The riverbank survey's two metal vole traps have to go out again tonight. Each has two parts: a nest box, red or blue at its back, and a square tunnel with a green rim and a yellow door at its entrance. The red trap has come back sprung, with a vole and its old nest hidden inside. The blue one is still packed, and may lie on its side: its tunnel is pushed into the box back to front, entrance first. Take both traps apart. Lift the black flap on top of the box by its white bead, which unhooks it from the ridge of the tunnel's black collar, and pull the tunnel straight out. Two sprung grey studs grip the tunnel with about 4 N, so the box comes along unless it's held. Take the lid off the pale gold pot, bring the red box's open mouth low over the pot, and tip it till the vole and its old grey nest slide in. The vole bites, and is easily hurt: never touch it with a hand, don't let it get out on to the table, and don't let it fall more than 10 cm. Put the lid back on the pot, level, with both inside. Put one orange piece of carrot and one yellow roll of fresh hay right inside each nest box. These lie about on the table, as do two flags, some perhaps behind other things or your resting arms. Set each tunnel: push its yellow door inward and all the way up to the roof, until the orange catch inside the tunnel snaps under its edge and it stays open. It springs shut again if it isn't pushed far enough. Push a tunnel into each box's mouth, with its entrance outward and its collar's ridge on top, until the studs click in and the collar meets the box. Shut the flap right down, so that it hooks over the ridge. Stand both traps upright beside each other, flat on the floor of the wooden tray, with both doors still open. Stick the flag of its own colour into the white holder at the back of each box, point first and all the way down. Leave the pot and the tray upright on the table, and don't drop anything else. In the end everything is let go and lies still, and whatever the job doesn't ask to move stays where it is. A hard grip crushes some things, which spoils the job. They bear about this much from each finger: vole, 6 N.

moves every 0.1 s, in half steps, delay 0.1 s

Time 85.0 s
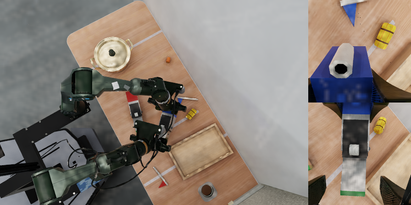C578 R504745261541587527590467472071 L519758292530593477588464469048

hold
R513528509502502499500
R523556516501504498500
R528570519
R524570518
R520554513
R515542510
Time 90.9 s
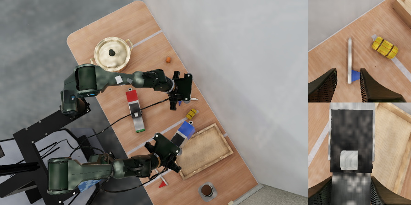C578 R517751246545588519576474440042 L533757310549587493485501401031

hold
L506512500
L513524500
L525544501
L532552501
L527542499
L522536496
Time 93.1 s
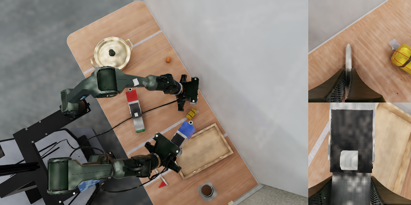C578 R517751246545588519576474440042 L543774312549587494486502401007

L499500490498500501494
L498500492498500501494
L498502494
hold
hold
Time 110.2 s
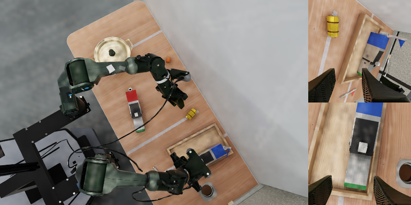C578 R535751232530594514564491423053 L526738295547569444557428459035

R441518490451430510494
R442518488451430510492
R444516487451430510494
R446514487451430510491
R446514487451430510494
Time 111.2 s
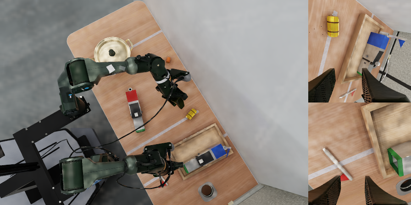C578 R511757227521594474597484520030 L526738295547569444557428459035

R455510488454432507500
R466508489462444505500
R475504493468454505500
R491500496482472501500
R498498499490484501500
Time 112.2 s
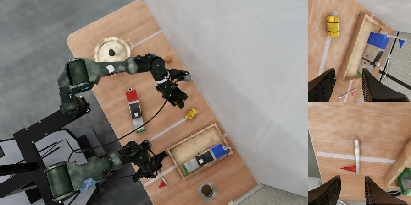C578 R503758225532586460578500562030 L526738295547569444557428459035

hold
hold
hold
hold
hold
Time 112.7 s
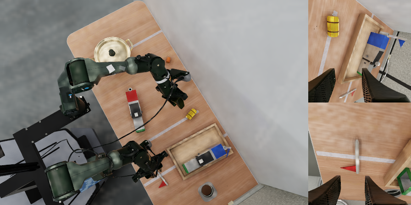C578 R503758225532586459578501562030 L526738295547569444557428459035

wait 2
R505510494
R510522491
R519544486
R525554484
R523544487
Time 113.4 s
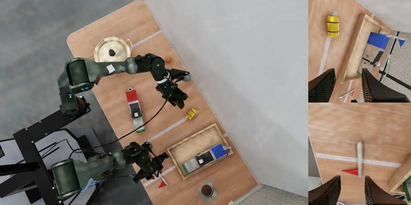C578 R503763223530585457578504562030 L526738295547569444557428459035

R520538490
R518534491
R516532491
R512526492
R511522495
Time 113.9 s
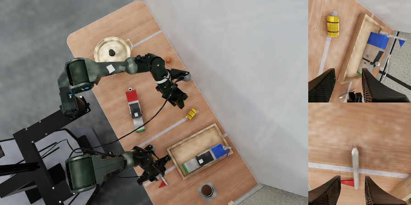C578 R507771220531585458578503563030 L526738295547569444557428459035

R509518495
R509516495
R507516496
R505516496
R503516497
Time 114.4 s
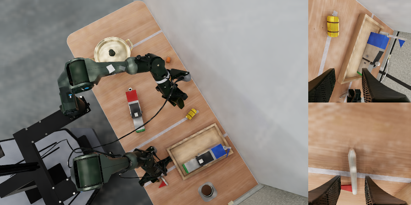C578 R508774219532585458578502563030 L526738295547569444557428459035

R500516500
R496514501505502503500
R492514502506502505470
R492514502506502505470
R488516501506502505485
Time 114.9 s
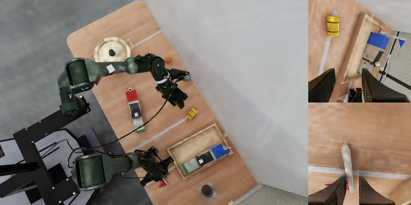C578 R510774219534584458577500563011 L526738295547569444557428459035

R487514498504504505494
R487514500504504505494
R487514500504504505494
R487514500504502505494
R487514500504504505494
R487514500504504505494
R487512500504502505494
R487512500504502505494
R487512500504502505494
R487512500504504505494
R487512500504504505494
R487512500504502505494
R487512500504502505494
R487512500504502505494
R487512500504502505494
R487512500504502505494
R489502499504504505494
R489490497504504505494
R490470501505508503494
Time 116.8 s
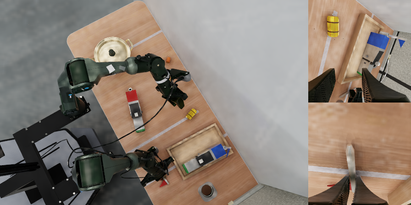C578 R510774219533585459577501564007 L526738295547569444557428459035

R493452506506514500494
R501446525512532497494
R504448543515546496494
R492458567520560496494
R480466583522570498494
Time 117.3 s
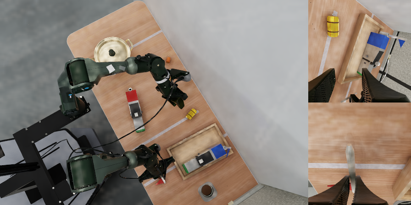C578 R507768222523588458588500548007 L526738295547569444557428459035

R459470595521576500494
R446474601520578503494
R445480597517578501494
R450488594514580498494
R473500593514578498494
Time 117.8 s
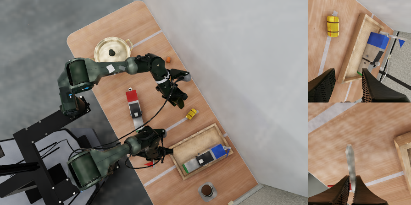C578 R498763240501592462600498498007 L526738295547569444557428459035

R494510595516576499494
R510514585518562499494
R515512573516548499494
R511504547512528499494
R508496529508514498494
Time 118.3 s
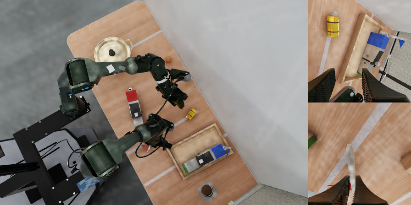C578 R496767255485595472589501455007 L526738295547569444557428459035

R509506516505506496494
R510516514505502496494
R510526514505500494494
R507532510505500494494
R505522509
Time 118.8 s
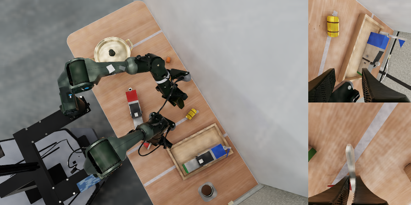C578 R496771257484595474588502452007 L526738295547569444557428459035

R507508508
R506504507
R506504507
R506502507503500497525
R506502507503500497525
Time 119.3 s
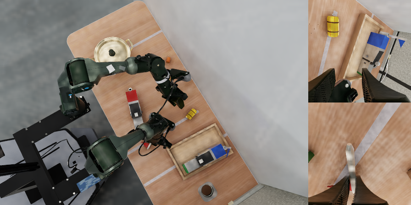C578 R496772257484595474587502451010 L526738295547569444557428459035

R504502505503500497517
R503498503
R501496502
R501496502
R501496502
R501496502
R501496502
R501496502
hold
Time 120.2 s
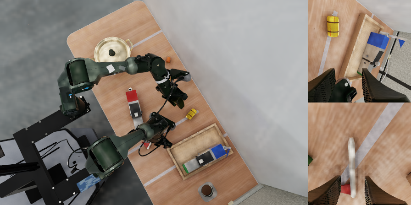C578 R497773258485596475587501452030 L526738295547569444557428459035

hold
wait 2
R502492501 L492502502503496503500
R502486501 L485504504504492507500
R503482503 L456514515506478521510
R503480503 L434522523509466531510
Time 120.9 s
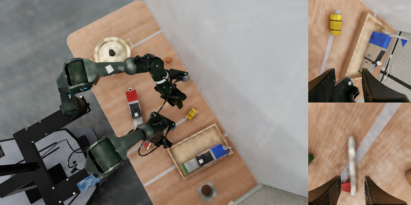C578 R497772258485596475587501451030 L524738295545571446559431459038

R503484503501500498500 L411530532512454542514
R502488501503502497500 L400534535513448546510
R504490501 L394536537514444548514
R504490499503502497500 L393538540516444549509
R501490498 L393536540516444549511
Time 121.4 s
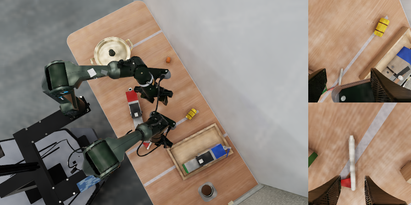C578 R498769259487596476587500451030 L504744301535587465587456477060

R501490498504502499500 L393536540516444549507
R501492496502504499500 L390534538516444549500
R503492495 L388534537516446549500
R503494495502504499500 L407526531514456540500
R503494497 L426520524511464532500
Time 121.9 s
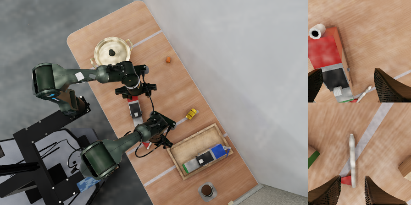C578 R498767259488597478587499450030 L482750308514598486599488509068

R503496497 L456510515506480519500
R503498497 L478506509503488512500
R503500497 L489502505502494506500
R503500497 L493502504
L495502504
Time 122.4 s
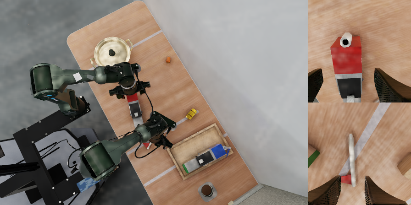C578 R498766258488597479586499449030 L476752310505599490598497520068

L494502502
L494502502
L496502501
hold
hold
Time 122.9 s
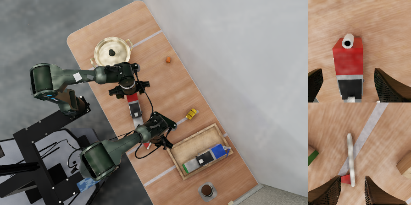C578 R498766258488597479586499449030 L475752310504600491598498521068

hold
L500512500
L500526500
L502548499
L506566498501498498500
L510572497
L509570495501498498500
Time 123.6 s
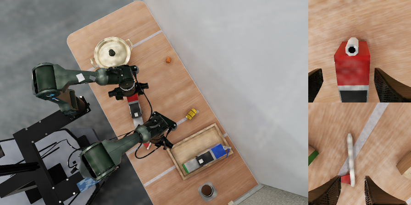C578 R498766258488597479586499449030 L473759310502600491598500522068

L511558495
L511546495
L510532497
L509522495
L507514496
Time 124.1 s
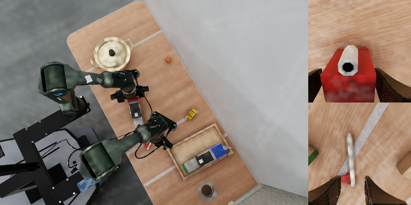C578 R498766258488597479586499449030 L473769310502600492598499522068

L507510496
L507508496
L505506496
L505506496
L505506496
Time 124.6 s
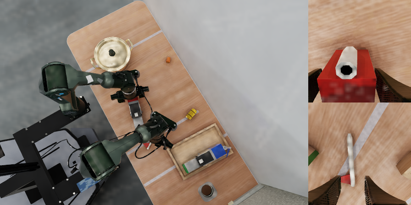C578 R498766258488597479586499449030 L474769310503600493597499522068

L505504496498500499460
L503502497498500499460
L501502498499500498460
L499502498500500500460
L500500500500500500460
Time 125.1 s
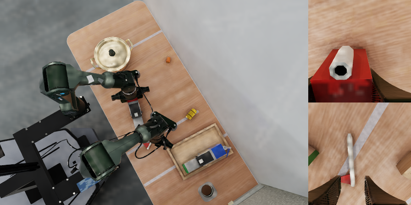C578 R498766258488597479586499449030 L474770309503600492597499523048

L500500500500500500460
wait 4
R500488500501500496500 L500490500
R500478500504500493500 L500478500
R505452503507494488500 L501460496495500497490
R507432504510490483500 L505442494492500494490
R515406510511478472500 L518436489480500481490
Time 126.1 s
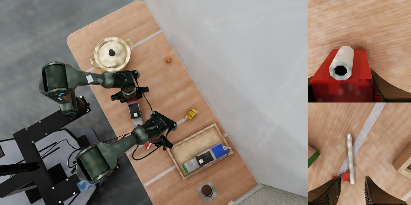C578 R499762259493598482586497449030 L473769309502600490597500523048

R526390517512466461500 L531440485472500469490
R523380529513458452500 L543448490469502457490
R515376537516454447500 L549454496469502451490
R493390556525454451500 L551464510478504452490
R475406572535454456500 L552470522486506452490
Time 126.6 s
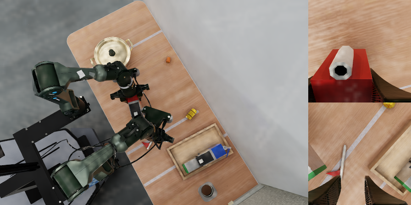C578 R502740264523597495592477468030 L478762306522593470596485523048

R455438594545452468506 L555480526491514463490
R439466612550450479506 L555492526492520471490
R436490617541444490500 L567492522487524477490
R442498615531440493500 L581484520483528476490
R463498588518446491500 L577474515481524476490
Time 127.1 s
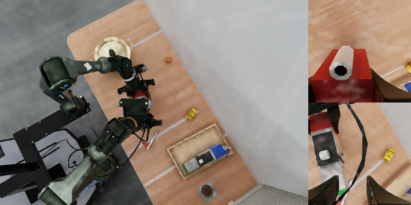C578 R493730283535588532594466493035 L489763310536584459593468515048

R477498565510456491500 L566468512481518476490
R490502538504474493500 L542470507487510483490
R494502521503486495500 L524472503493504490490
R498500513503494497500 L513474500496502493490
R498502509 L508476500496502495490
